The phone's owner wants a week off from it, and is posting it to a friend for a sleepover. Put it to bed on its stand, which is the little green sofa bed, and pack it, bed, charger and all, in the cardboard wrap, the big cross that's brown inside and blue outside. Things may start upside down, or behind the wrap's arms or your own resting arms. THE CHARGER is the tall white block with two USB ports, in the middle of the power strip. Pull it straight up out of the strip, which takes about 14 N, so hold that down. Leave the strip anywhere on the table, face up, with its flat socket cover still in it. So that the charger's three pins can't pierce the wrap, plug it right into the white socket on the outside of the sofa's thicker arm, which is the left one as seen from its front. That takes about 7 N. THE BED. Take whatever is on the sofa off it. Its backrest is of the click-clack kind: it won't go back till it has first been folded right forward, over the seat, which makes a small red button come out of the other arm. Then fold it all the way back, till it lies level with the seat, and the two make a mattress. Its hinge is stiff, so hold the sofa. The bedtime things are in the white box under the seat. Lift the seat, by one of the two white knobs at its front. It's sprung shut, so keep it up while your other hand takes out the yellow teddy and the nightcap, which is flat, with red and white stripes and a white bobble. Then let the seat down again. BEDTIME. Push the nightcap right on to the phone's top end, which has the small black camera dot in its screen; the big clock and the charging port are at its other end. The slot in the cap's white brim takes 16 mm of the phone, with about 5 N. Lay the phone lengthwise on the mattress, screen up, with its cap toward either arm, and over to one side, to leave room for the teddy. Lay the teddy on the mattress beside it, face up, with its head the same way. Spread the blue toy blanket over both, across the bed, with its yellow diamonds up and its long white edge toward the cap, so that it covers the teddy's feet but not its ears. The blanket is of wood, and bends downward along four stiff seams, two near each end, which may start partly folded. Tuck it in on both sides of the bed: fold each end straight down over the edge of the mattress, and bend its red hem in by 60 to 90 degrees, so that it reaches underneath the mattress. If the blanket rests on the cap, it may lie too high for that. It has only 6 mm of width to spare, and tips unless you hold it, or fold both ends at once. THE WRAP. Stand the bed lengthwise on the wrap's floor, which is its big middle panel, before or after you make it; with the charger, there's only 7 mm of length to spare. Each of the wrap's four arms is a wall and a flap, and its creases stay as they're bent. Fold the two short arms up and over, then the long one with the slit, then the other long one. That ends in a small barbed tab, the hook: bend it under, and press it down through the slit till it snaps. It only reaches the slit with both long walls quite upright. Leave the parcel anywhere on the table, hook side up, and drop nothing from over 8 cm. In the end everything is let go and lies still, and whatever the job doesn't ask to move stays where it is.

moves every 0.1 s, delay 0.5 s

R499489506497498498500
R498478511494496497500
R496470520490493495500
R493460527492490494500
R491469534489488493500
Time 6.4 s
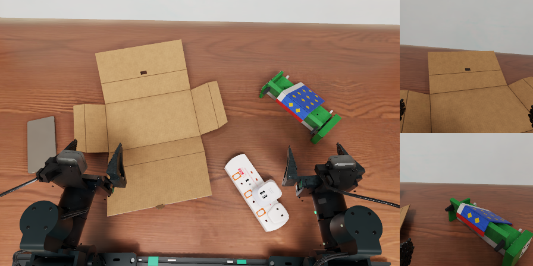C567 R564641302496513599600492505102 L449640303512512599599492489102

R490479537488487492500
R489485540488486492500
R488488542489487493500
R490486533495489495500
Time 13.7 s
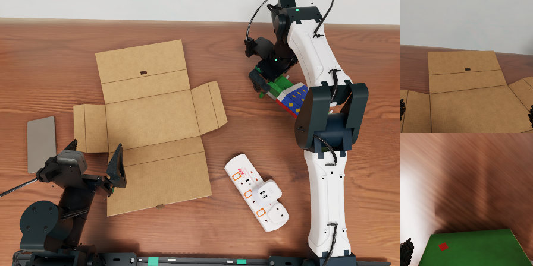C567 R553678370498600505573498569102 L449640303512512599599492489102

R502500496
R501494497
R501492498
R501490498
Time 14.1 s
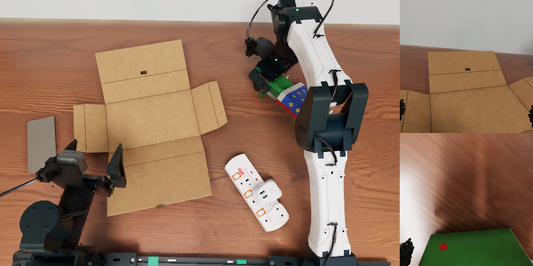C567 R553679370498600505573498568102 L449640303512512599599492489102

R501488499
R501488499
R501488499
R501488499
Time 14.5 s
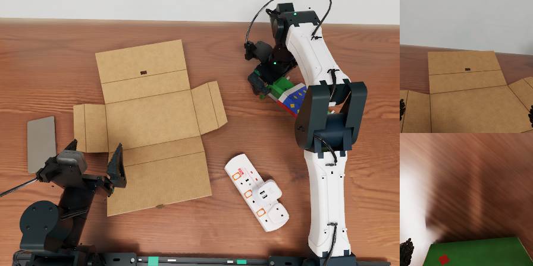C567 R553682369497600503574500568102 L449640303512512599599492489102

R501488499
R501488499
R501488499
R501488499
R501488500
R501488500
R500488500
R500489501
R501488501
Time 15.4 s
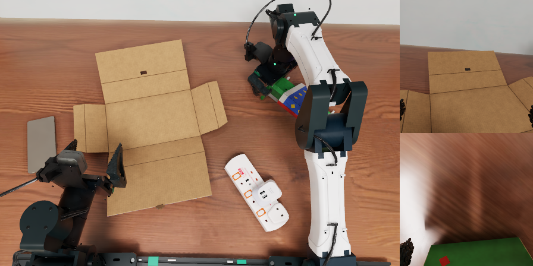C567 R553682368497600503574500568102 L449640303512512599599492489102

R501488501
R500488501
R500489501
R500488501
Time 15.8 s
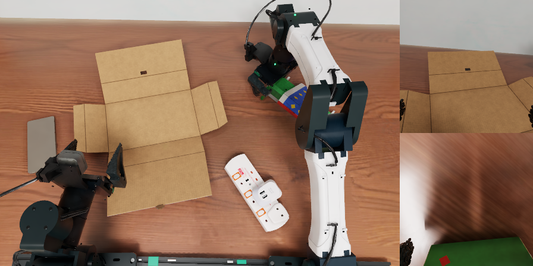C567 R553681368497600503574500568102 L449640303512512599599492489102

R501489501
R501489501
R501488501
R500488501
R500488501
R500491501501499500500
R501494501
R501497503502500500500
R500500502
R500500501500500500460
R501500499500500500460
R501498501500500500460
R500499500500500500460
R500498501501500500460
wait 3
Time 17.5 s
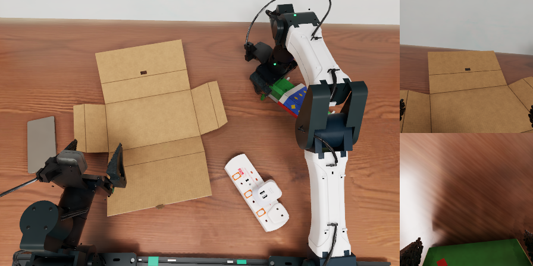C567 R553682369497600503574500568086 L449640303512512599599492489102

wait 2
R501497493498500500490
R502495487496500500490
R501490488497500500490
R501484490
R501477494500500500490
R501470499503500500490
R500471503505500500490
R500471505506500500490
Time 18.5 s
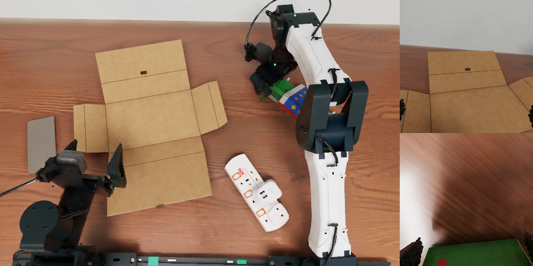C567 R553682368498600502574500568086 L449640303512512599599492489102

R500471506506500500490
R500473505506500500490
R500474505506500500490
R500474505506500500490
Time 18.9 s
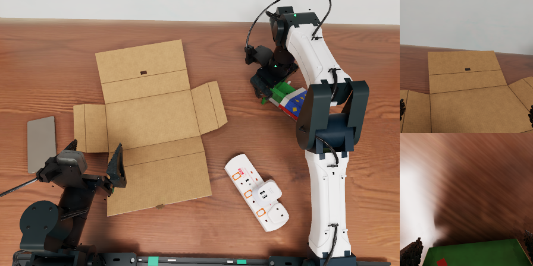C567 R553681365498600498574503567086 L449640303512512599599492489102

R500475505505500500490
R500476504505500500490
R500477505505500500490
R500477504505500500490
